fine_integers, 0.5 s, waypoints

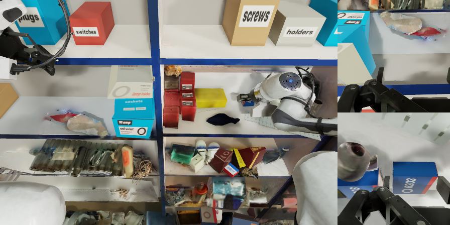R 674 -376 372, 63 6 -78, -9 100 1, 69. L 349 365 736, 47 2 -88, 0 100 2, 88. Camera -110 -2 1035, 72 2 -69, 2 -100 0
67384,-37558,37197,-1112,24592,487,6941,34922,36521,73576,82,26558,261,8840

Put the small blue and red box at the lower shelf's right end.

67649,-37593,37250,-1162,24622,381,6980,34923,36520,73581,83,26557,261,8840
